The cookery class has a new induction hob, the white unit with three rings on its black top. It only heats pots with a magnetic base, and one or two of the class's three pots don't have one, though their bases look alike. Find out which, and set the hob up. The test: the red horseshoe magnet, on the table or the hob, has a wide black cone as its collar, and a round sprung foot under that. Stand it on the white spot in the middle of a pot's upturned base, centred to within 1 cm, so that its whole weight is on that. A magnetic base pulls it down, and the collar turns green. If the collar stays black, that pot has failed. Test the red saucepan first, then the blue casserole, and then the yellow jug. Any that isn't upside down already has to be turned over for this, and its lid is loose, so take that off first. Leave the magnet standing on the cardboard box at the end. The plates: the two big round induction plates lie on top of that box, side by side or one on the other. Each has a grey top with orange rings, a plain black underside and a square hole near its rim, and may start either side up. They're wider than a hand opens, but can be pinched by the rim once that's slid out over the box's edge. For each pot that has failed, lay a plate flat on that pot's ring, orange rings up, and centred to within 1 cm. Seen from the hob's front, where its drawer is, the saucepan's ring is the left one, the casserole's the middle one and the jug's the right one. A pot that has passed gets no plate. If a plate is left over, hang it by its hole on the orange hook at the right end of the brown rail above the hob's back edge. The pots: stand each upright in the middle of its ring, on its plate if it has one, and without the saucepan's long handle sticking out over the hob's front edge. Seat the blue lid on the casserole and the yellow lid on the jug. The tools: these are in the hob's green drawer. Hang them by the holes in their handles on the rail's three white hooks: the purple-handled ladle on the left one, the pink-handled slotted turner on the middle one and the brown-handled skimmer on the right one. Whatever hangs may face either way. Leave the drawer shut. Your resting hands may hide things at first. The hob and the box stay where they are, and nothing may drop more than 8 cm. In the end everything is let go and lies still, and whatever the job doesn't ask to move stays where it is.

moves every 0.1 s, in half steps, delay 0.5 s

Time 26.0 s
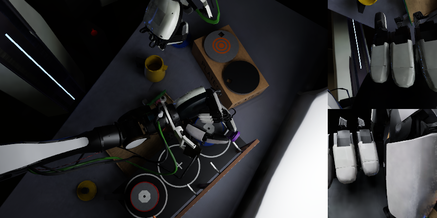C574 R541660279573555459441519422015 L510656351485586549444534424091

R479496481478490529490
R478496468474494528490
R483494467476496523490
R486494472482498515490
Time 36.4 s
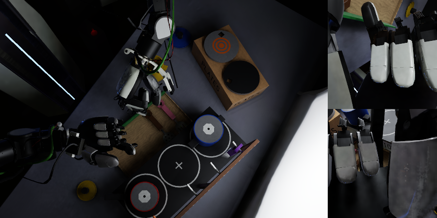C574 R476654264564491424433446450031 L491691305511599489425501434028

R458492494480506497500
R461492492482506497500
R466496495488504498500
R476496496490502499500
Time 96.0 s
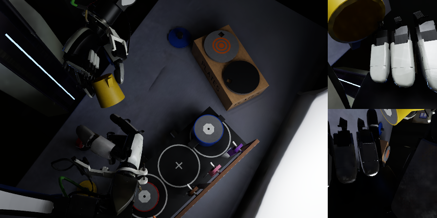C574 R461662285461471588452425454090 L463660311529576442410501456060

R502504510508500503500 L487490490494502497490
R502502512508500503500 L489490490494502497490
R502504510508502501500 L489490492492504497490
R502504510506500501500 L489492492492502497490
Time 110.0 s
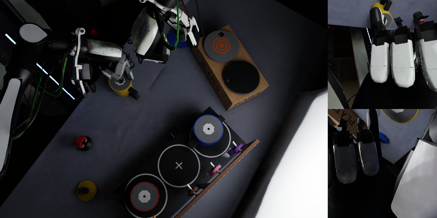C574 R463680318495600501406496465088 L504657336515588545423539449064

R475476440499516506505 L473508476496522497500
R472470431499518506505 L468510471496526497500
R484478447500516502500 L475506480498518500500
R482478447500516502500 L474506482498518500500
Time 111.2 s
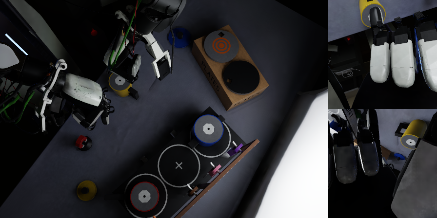C574 R449667286483599503401483496090 L490662321536589527410540486064

R473488439501518506500 L462510482496522501500
R470486427501522506500 L454514481497526504500
R478488442500520502500 L466508487498518502500
R478490446502520502500 L468512481498518502500
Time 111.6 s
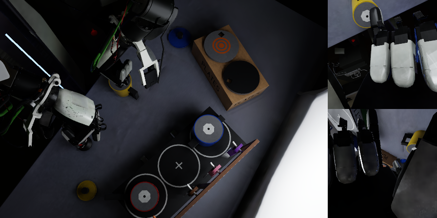C574 R444664276480598505402479505090 L484663317539590520408540497064

R471488439501520506500 L462516470495522503500
R468486429501522506500 L455520463497526506500
R478490444499518504500 L472512474497516504500
R475492448501520504500 L470516467499516504500
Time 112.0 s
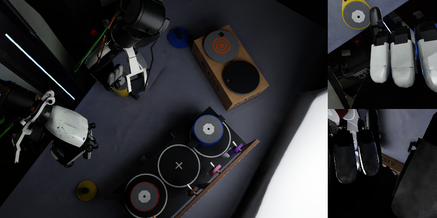C574 R440662267476597506404475513090 L478665314539591512408539508064

R472490441501520506500 L462522456497520506500
R470486433501522504500 L454528445497524506500
R475490450501518504500 L467520463499516504500
R481496465502514502500 L467520465499514506500
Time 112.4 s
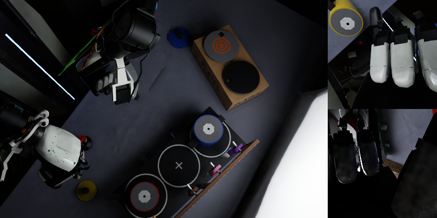C574 R435659255473596509407472524090 L470668309538592504410537522064

R483496467502512502500 L457524459497518508500
R483494465502512502500 L448530454497522508500
R486496472502510502500 L461522466499516504500
R492498487502506502500 L460522470499512504500
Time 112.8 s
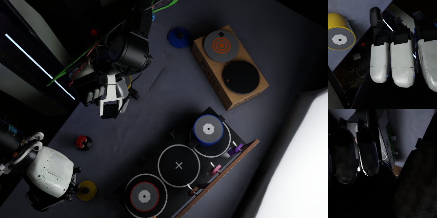C574 R432657246471595511411469532090 L464671302536593498412535532064

R496500497 L456522469497514506500
L453524473499514508500
L461518476499512506500
L474512484499508504500
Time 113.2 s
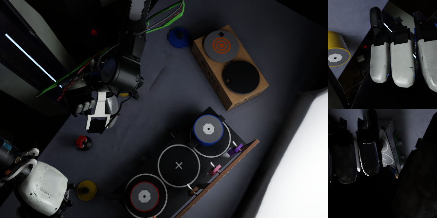C574 R428656238470594513414467539090 L455676293530595491415531543064

L478510487498506502500
L481510489498506502500
L481508491500506502500
L487508492500504502500
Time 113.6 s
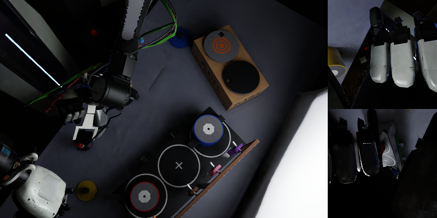C574 R428656237470594514415466541090 L447680288526596488418528550064

L489506492
L491506495500504502500
L489504494
L491506495
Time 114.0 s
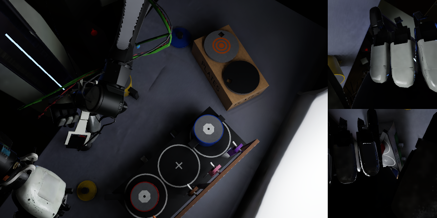C574 R428656237469594515415466541090 L443682285523596486420527554064

L492504497500502502500
L496502499
hold
hold
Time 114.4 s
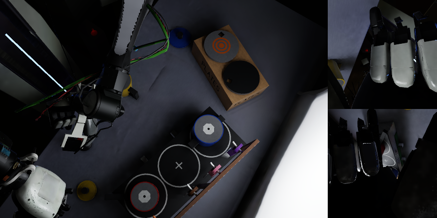C574 R428656237469594515415466541090 L441683284522596485421527555064

hold
L501512496
L501524490
L504538486
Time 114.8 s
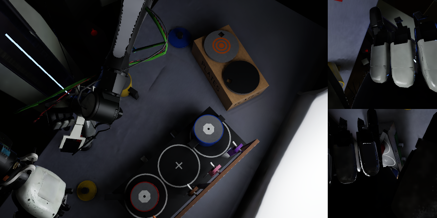C574 R428656237469594515415466541090 L439684284521597485421526556064

L505544482
L504538486
L503528490
L501512494500500498460
L503504496500500498460
L500500498498500500460
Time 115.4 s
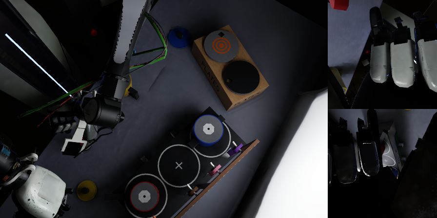C574 R428656237469594515415466541090 L439689282520597484421525557064

L502500498498500500468
L502500498500500500480
L502500500500500500489
L502500500500500500489
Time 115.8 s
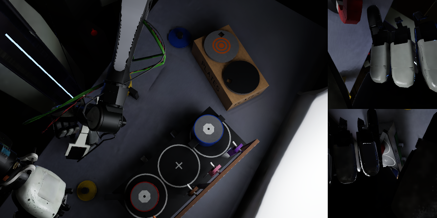C574 R428656237469594515415466541090 L440693280520597485421525556051

L502500500500500498489
L500470500
L502440500
L498448498
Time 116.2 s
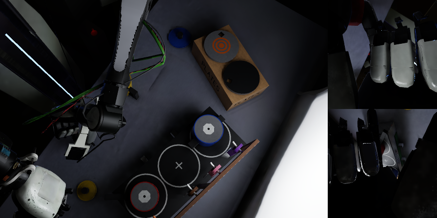C574 R428656237469594515415466541090 L440693280520597484421526556015

L501476496
hold
hold
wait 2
L513492494498494500490
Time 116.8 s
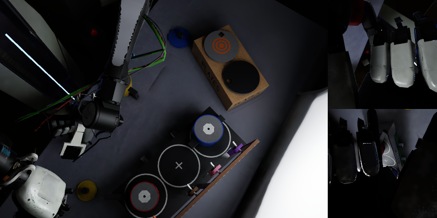C574 R428656237469594515415466541090 L439686280521597485422526556015

L524486485498490498490
L542476474497482495490
L554464462495476495490
L552466463495478495490
L553466467494476497490
L555464468496474497490
L558460466496474497490
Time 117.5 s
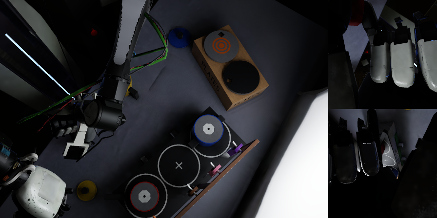C574 R428656237469594515415466541090 L442685279523596486420527553015

L570450462492470497490
L579442461492464499490
L588434465492460499490
L590432467492460501490
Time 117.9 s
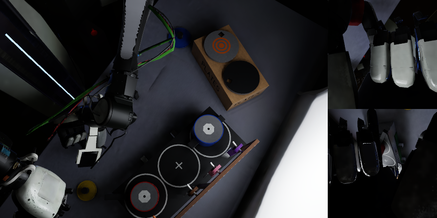C574 R428656237469594515415466541090 L452679273528595488413530539015

L584434468492462503490
L582436468492462503490
L567448457495462503490
L553460445499464506490
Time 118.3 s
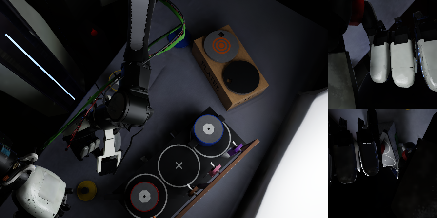C574 R428656237469594515415466541090 L463672267531594491408533522015

L529478456499478504490
L511486453499482504490
L507492453503478507490
L508490449501478504490
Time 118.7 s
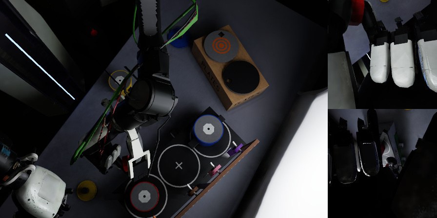C574 R428656237469594515415466541090 L479660261533594496405532496015

L506490462499488504490
L504496472500490502490
L504502474502488502490
L504506476500490502490
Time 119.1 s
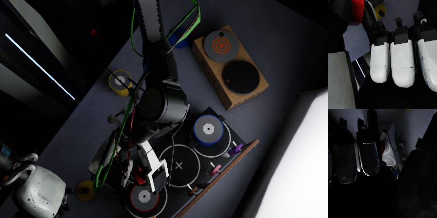C574 R428656237469594515415466541090 L488655253529596504408529475015

L499506480500492502490
L500506488
L499506492
L499508494
